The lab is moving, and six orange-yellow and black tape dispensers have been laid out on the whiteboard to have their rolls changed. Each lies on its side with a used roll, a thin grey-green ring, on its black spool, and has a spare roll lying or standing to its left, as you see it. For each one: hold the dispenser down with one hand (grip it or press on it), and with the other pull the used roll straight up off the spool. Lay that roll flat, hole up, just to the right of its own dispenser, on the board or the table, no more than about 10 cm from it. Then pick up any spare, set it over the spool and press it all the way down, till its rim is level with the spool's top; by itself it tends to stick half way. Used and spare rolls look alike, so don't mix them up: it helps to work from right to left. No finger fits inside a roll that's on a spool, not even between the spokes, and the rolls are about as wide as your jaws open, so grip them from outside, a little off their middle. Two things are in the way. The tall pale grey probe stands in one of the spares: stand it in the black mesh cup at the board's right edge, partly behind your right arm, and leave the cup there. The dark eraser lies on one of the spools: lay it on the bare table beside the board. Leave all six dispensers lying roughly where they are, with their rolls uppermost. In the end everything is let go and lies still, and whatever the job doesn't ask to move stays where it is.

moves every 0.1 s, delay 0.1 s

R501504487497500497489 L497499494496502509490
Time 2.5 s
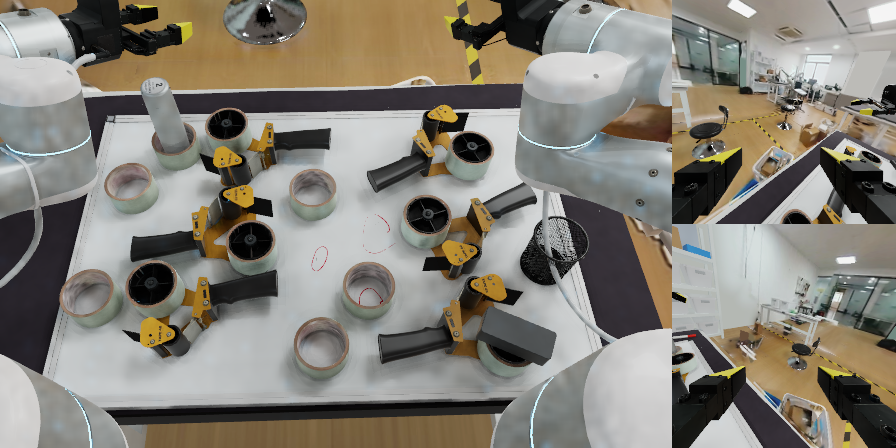C559 R553653452443534575575485564087e635611306 L432652442563535569577484438087e351601296

R502507475495500493489 L494497487491505518490
R504514451490499487494 L493495482488509525494
R501512462492498491500 L493498483488509523500
R501514454491497489500 L490499482487510526500
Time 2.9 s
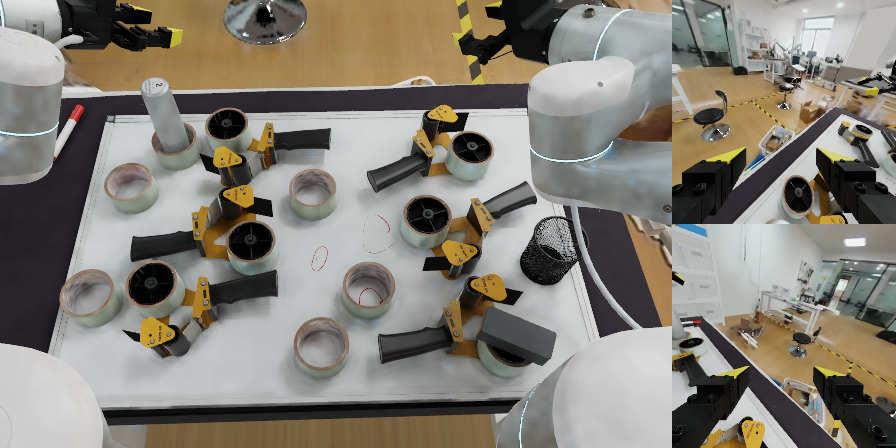C559 R555656443447544572574483565077e636599303 L430652437559554560575491434078e356576298

R501511468493499493500 L491501484488508523500
R503513454491499489500 L485515481484512528500
R504519437487498485500 L485534472477518532500
R505522423484497481500 L482534482482515527500
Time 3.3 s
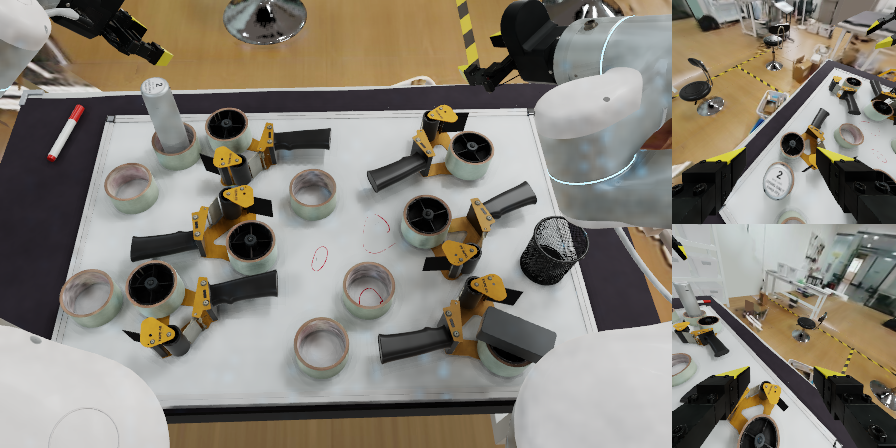C559 R556660428453558566571481568077e633579300 L427655428544582537565500424078e381542302

R504523422483497482500 L485530492488509518500
R503523421483496482500 L492519496493504508500e508504514
R505522421483496482500 L496507500498501503500e490508503
R506523421483497483500 L497499504
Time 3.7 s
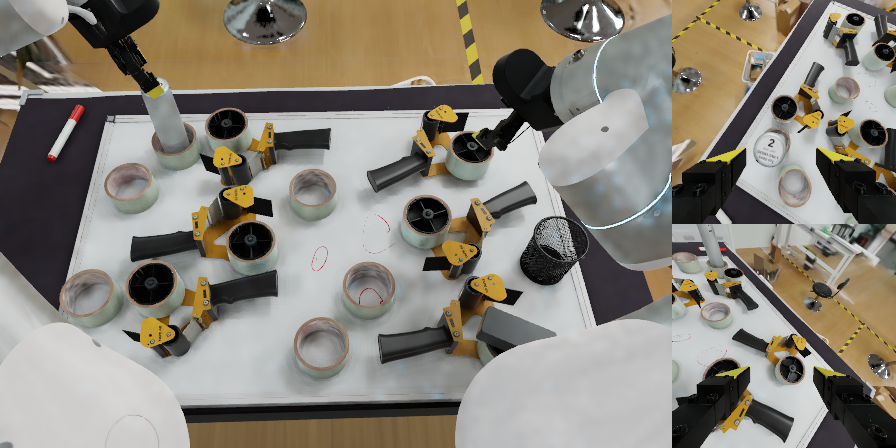C559 R560669395472584547561478576077e611541296 L423667421522597512552499414078e401533313

R506522422483497483500 L497498502
R505523421482496483500 L498499501
R505522421481496483500 Le488505497
R505522421481497484500 Le486507496
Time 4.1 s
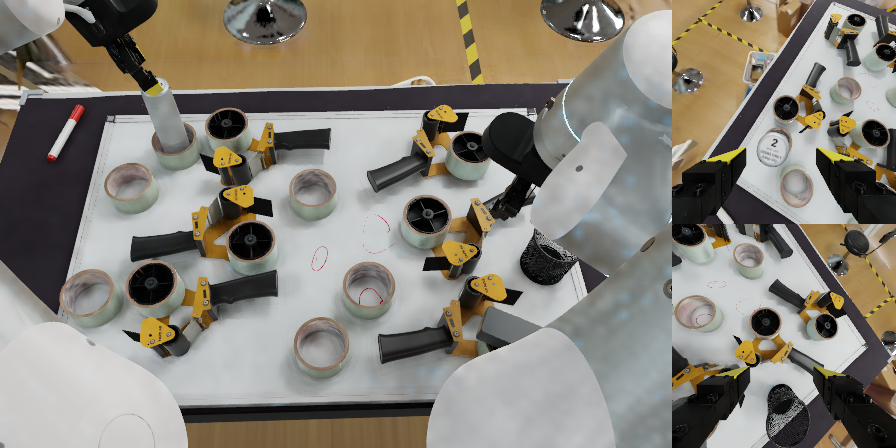C559 R563676370490596528554481582077e586522297 L422666422522597513552500414078e399534313

R505521422482496484500e483488481 L500498502
R530519429483496481500
R535512444486496481500
R515508461490497487500e505498489
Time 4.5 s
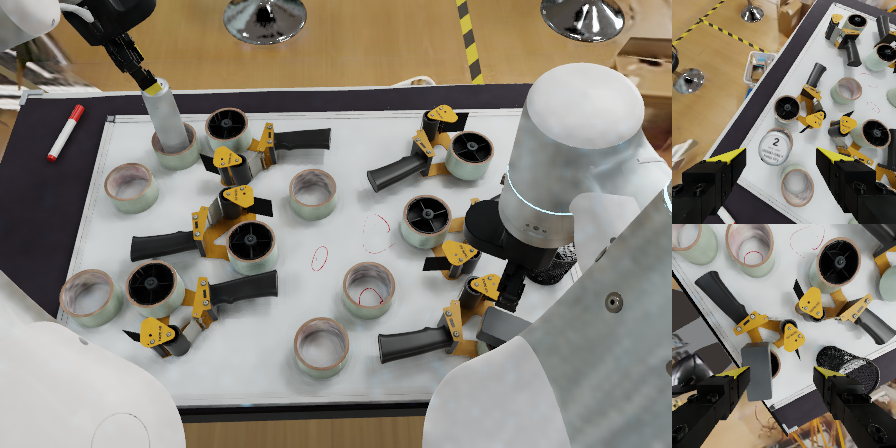C559 R566686332515599496546496589077e573516293 L422666422522597513552500415078e396535312

R503506473493497493500e505501497 Le488506497
R499503490497498497500 Le489506497
R499501497 L500499502
hold
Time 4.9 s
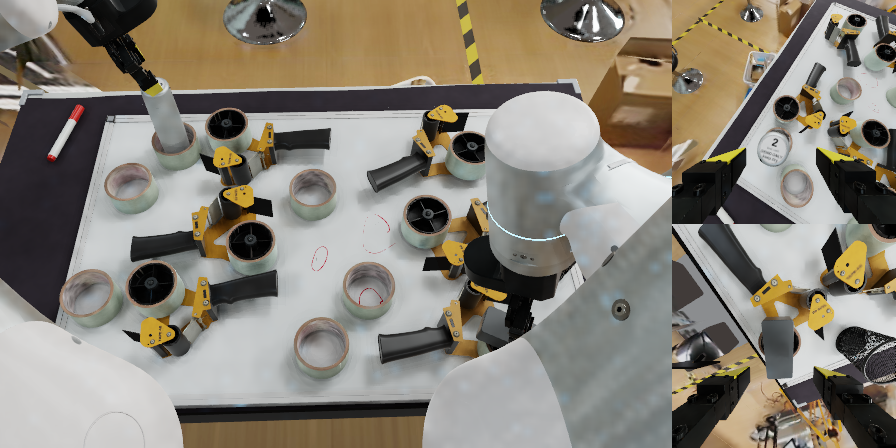C559 R568688322525596488544499590077e573515291 L422666422522597513552500415078e393537311

hold
hold
R499506499 L500507501
R499512498500499500500 L500513502
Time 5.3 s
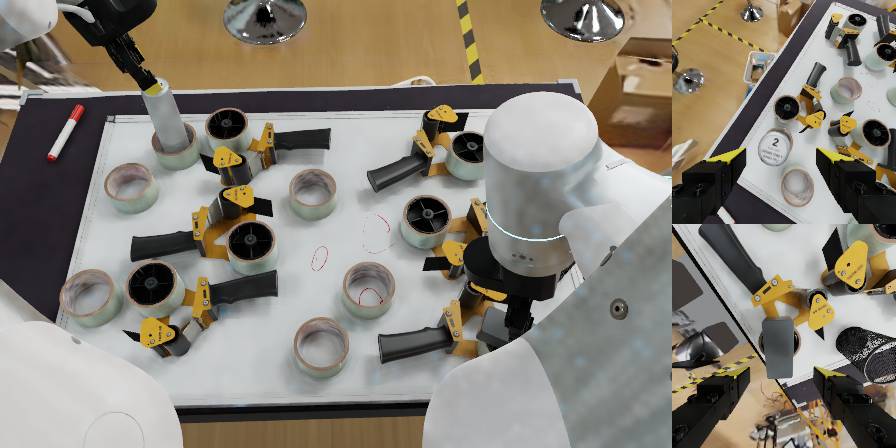C559 R568688322525596488544499590077e573515291 L422666422522597513552500414078e393537311

R501521498499497500500e526518525 L500525503
R502528497e535525530 L499533504
R499524504 L499532501
R501519503 L499527500
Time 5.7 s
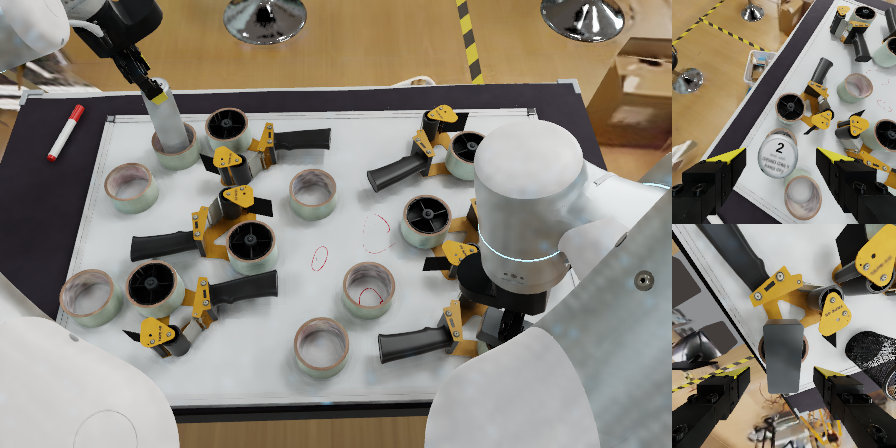C559 R568697320525596489542500591077e582522301 L422675424522596514552500415078e392542316

R502514501e526516506 L499518500
R502510500e533514495 L499513499
R497505506 L499508499
R500502505 L499506499
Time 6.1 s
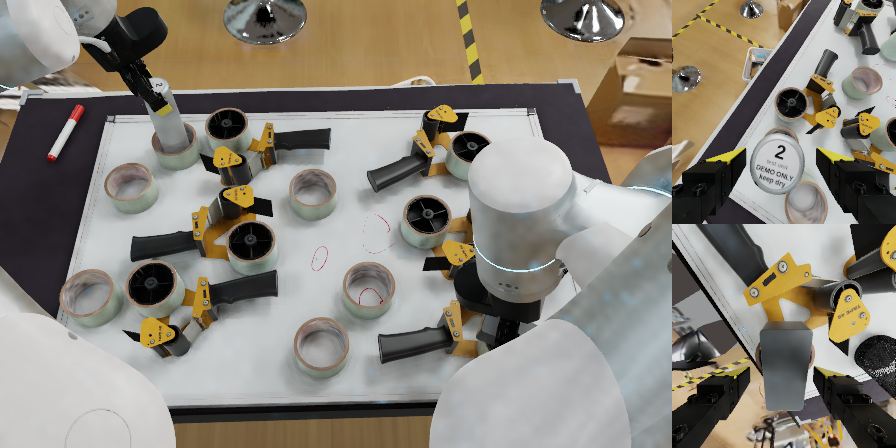C559 R568702320526596488541500591077e590528305 L422681424522597513552500415078e391545320

R500501502500499500464e519506489 L500504499500500500468
R500501501500499501464e523507485 L500502500500500500468
R497499505502501502478 L500502499500501500482
R501498503501501500495 L500501499
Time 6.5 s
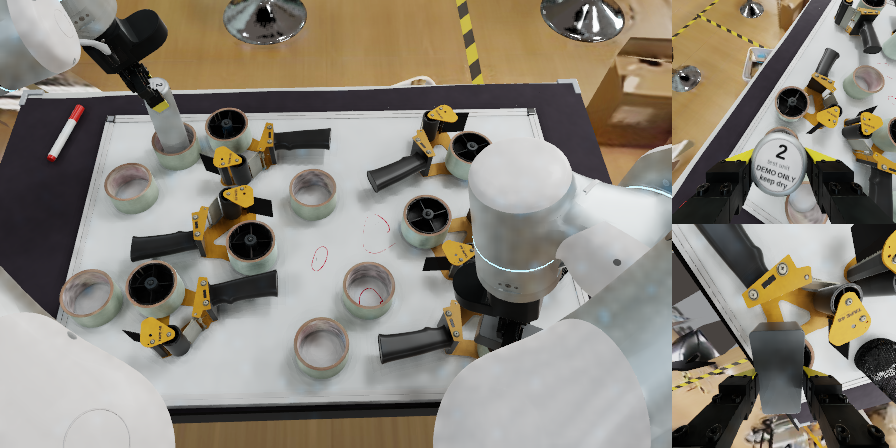C559 R568703320525596488541501591046e595530302 L422682424522597514552500415050e391546320

R501498501500500500495e512502488 L500500499
R500498500500500500495e516504485 L500499499
R497495503501500501480 L500497499500500500481
R499493501 L500494499
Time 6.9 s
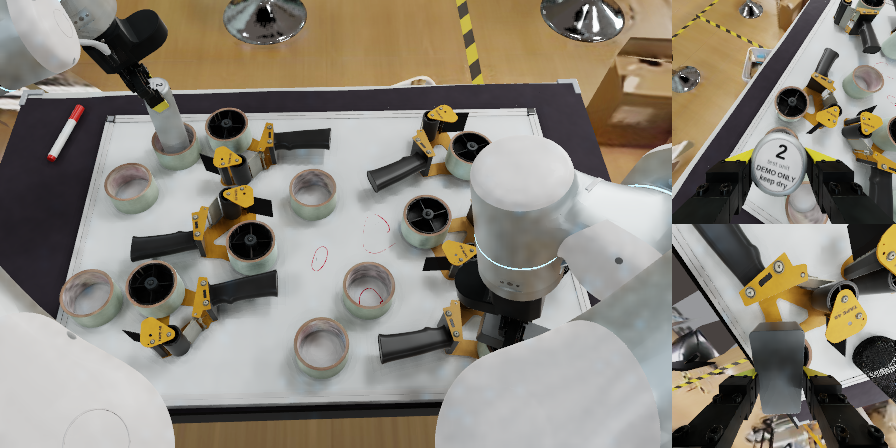C559 R568702321526596488541500591046e598530299 L422682424522597513552500414050e391546320

R499485500 L500483500
R500478500e505489459 L500473502
R499478501e509492455 L500460504
R496480502 L500451503
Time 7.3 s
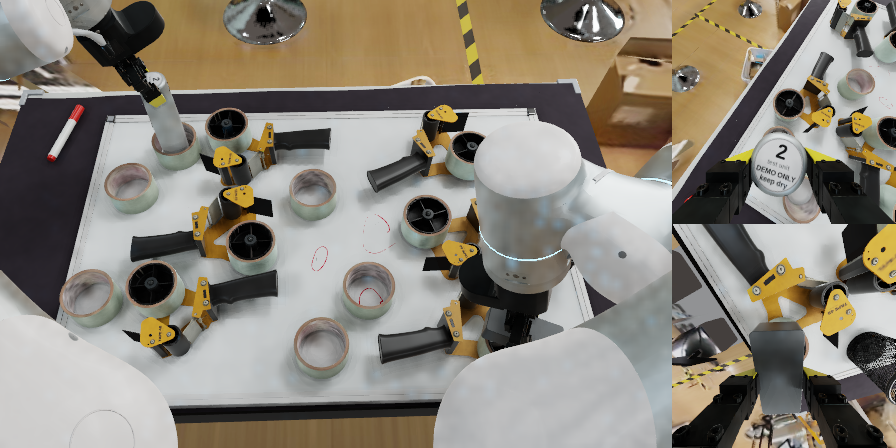C559 R569697320526596487540501592045e598527291 L422677423522597512552499414050e391543318

R497489501 L500456504
R499496500 L500465505
Re512507490 L501482503
Re513507490 L501492503e495501496
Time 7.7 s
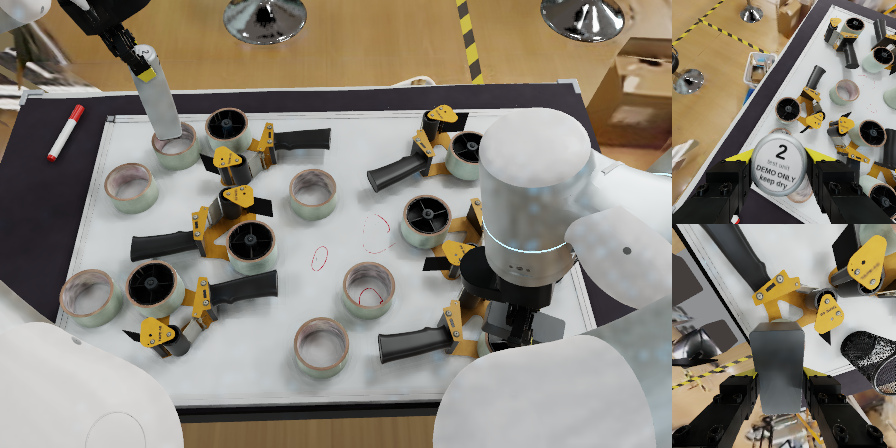C559 R568692320526596488540500591045e599525282 L422662424522597513552500414050e393536310

R498499503 L501497501e495503498
L500496502
L499496503
L500497503
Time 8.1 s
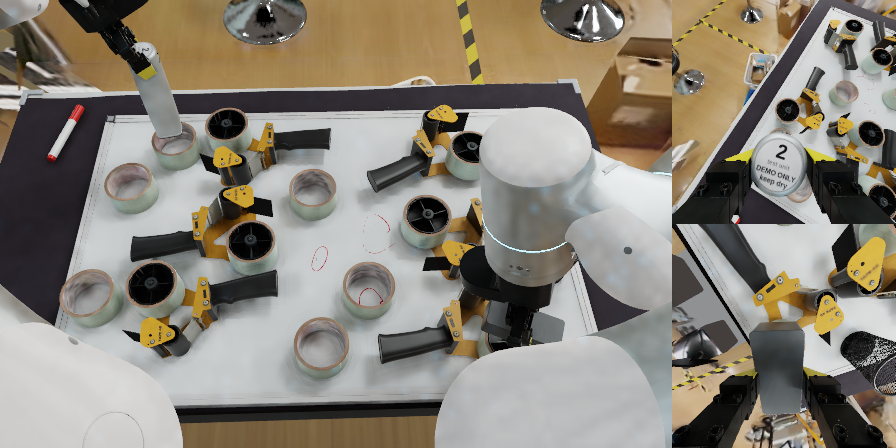C559 R568692321525596489541500591045e601527281 L422661424522597513552500414050e393536310

L500498502
hold
hold
hold
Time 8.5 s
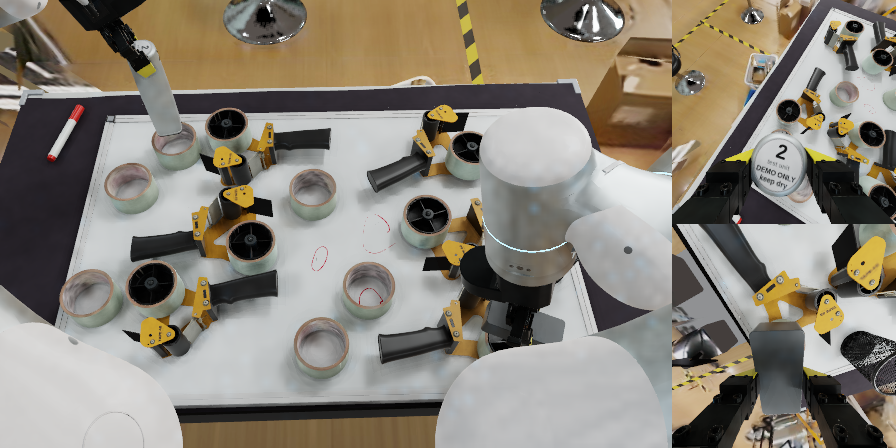C559 R568692321525596489541500591045e602527279 L422661424522597513552500414050e393536309

hold
R510497501501506500490 L511496496500502501490
R521494501501512501490 L521492492499504501490
R543490503502524502490 L543486483499509501490
R559487505502533502490e510505441 L557482478500512501490e504491489
R570490506502537501490e511508450 L567479474500514501490e502492489
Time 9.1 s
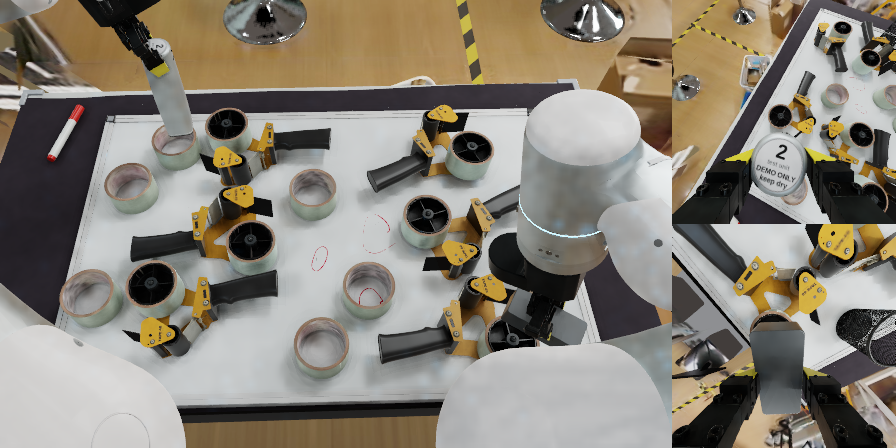C559 R575690321521597486555500584045e603527271 L429658421522597512547500412050e395533308

R572495508502538501490 L569477475500514500490
R571507505500537500490 L569478475500514500490
R569516505498534499490 L569480474500515500490
R561530503497530499490 L570488472500515500490e500503506
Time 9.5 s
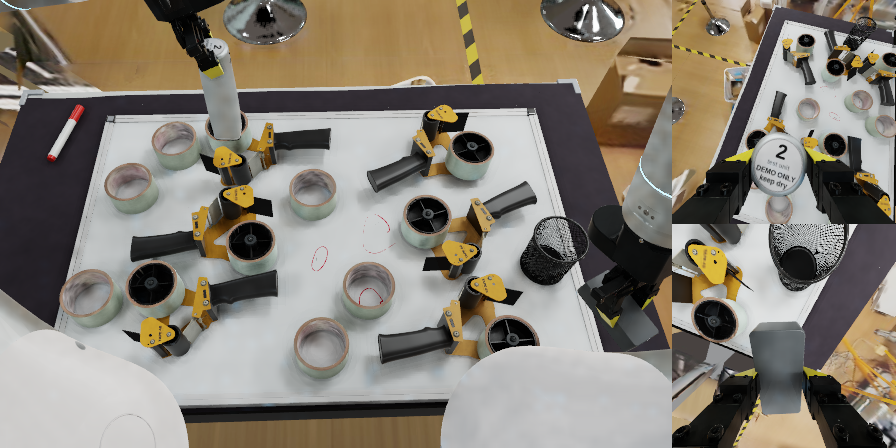C559 R604689324508597478592501539045e610532257 L457649410522597507528500404050e398530305

R557540504497527498490 L571493472500515501490e498508513
R541535501497519499490e523523527 L574497473499515499490
R531525501498512499490e514515522 L574499473500515499490
R517512499498506498490 L572501471500515500490
